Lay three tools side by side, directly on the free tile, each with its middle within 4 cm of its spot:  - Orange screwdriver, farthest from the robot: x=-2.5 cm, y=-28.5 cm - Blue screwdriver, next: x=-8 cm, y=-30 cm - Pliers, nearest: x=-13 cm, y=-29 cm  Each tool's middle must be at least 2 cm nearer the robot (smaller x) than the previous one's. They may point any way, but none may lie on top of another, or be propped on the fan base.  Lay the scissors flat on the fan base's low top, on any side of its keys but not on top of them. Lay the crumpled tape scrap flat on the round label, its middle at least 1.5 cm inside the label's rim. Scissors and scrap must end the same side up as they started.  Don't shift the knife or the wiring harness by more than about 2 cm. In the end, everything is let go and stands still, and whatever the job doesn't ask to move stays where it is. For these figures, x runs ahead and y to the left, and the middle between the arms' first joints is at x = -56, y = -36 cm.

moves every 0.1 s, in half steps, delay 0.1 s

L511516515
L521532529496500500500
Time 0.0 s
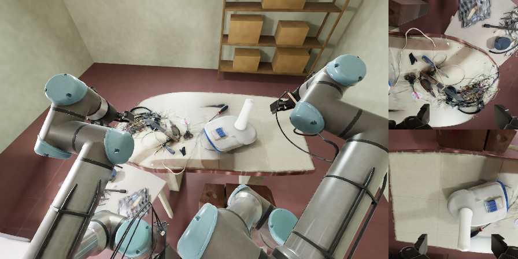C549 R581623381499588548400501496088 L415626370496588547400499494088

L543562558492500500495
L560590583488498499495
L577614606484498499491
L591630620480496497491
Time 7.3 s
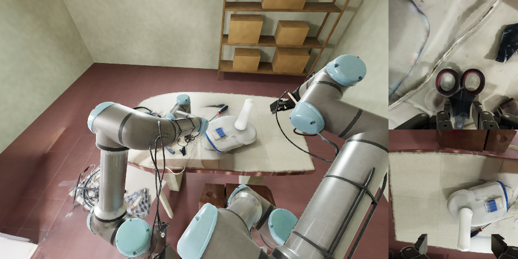C549 R581623381499588548400501496088 L475725435500600500412500453033

L599378444500556500490
L619402435500580500490
L629422432500596500490
L637442436500606500490
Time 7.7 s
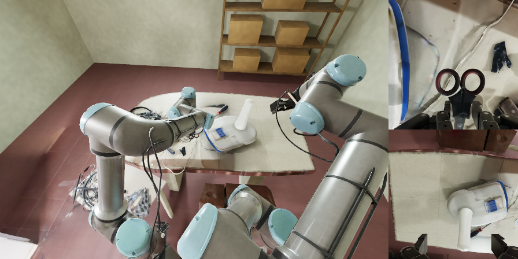C549 R581623381499588548400501496088 L486711428500600500403500476033

L641456442500610500490
L650468453500612500490
L658476459500612500490
L670484468500612500490
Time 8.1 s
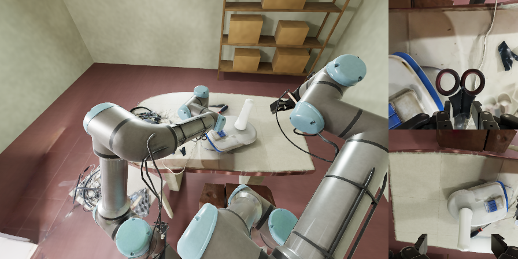C549 R581623381499588548400501496088 L503706422500600500402500522033

L677494474500612502490
L687500478500614502490
L693504483500614502490
L689518486500604500490
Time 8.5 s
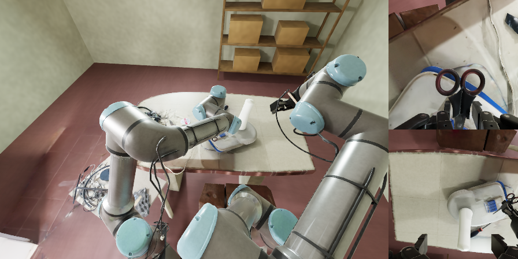C549 R581623381499588548400501496088 L525704419500600500423500564033

L683530488500594500490
L639552490500568500490
L596568492500544500490
L558570495500526502490
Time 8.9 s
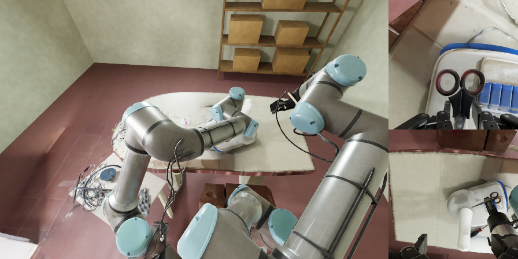C549 R581623381499588548400501496088 L544708418500600500451500587033

L532568497500512500490
L516550499500506500490
L508534498
L504524498
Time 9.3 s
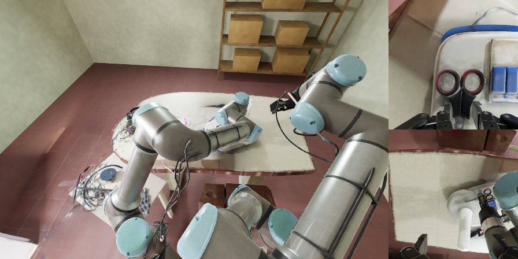C549 R581623381499588548400501496088 L548715418500600500455500589033

L502514498
L502510498
L502508498
L502504498
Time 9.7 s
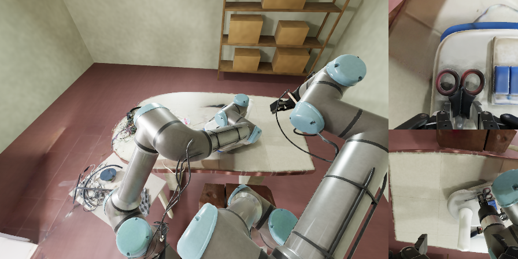C549 R581623381499588548400501496088 L548716417500600500455500590033

hold
hold
hold
hold
L500498500500500500514
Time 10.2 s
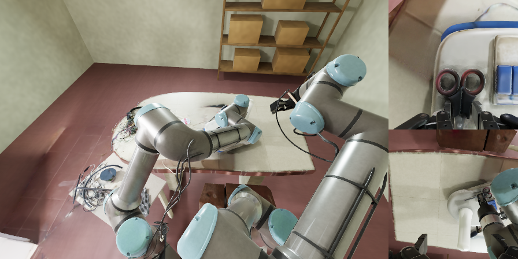C549 R581623381499588548400501496088 L548717417500600500456500590033

L500498500500500500514
L500498500500500500514
L500498502500500500514
L498474502500500500514
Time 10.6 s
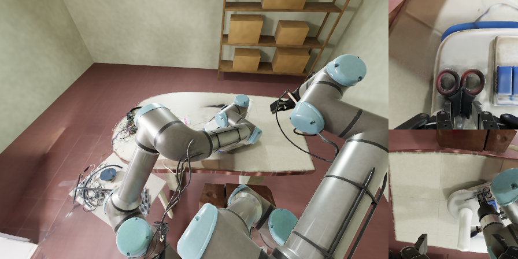C549 R581623381499588548400501496088 L548717417500600500456500590046

L498450502
L452442498500484500500
L408440496500468500500
L354460492500442500500
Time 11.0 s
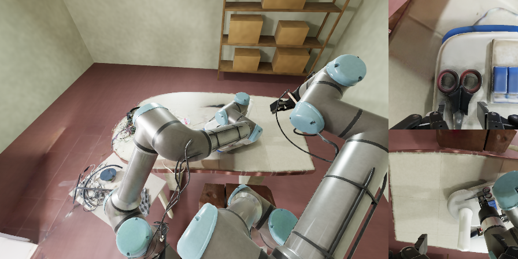C549 R581623381499588548400501496088 L546712417500600500453500588047

L316478488500422500500
L294492487500404500500
L284500486500392500500
L280506486500384500500
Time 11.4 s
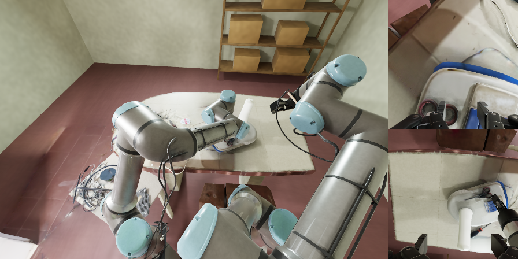C549 R581623381499588548400501496088 L524709416500600499426500568047

L280508486500380500500
L278510484500380500500
L276510484502382500500
L282510484502392500500
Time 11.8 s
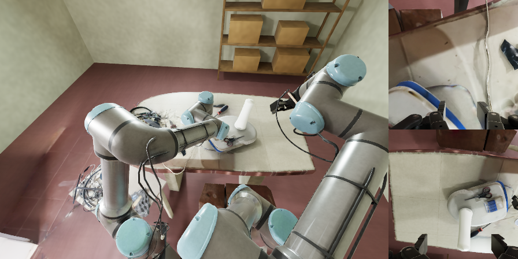C549 R581623381499588548400501496088 L497710415500600499403500524047

L290508485502402500500
L324508486500424500500
L356506490500442500500
L404504492500462500500
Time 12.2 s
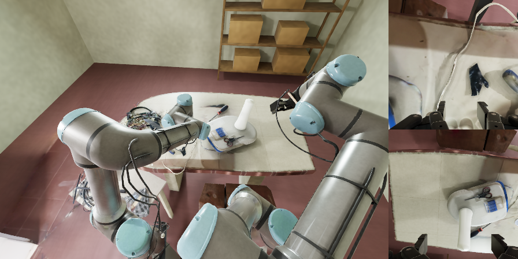C549 R581623381499588548400501496088 L473711413500600500401500486047

L440502495500478500500
L468500497500488500500
L484500497
L492500500
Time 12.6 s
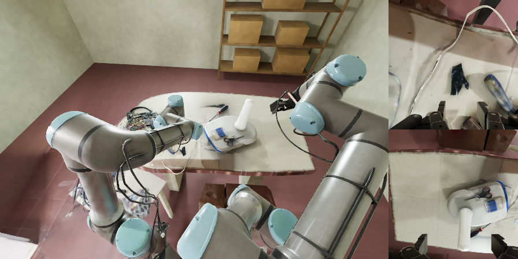C549 R581623381499588548400501496088 L467711413500600500403500477047

L496500500
hold
hold
hold
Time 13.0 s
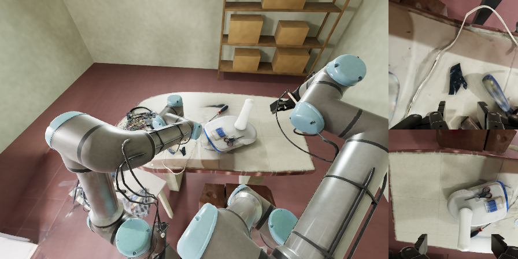C549 R581623381499588548400501496088 L466711412500600500403500476047

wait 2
L502518492
L503536486500498500500
L505566478
L505590474500496500500
L505598478
L503598482
